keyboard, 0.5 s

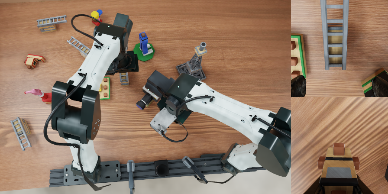R 88 788 190, 1 100 -1, -76 1 65, 31. L -91 776 350, 4 100 1, 99 -4 10, 63. Camera 883, -1 95 31, 100 1 0

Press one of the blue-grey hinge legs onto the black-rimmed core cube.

R> x15 L> f8
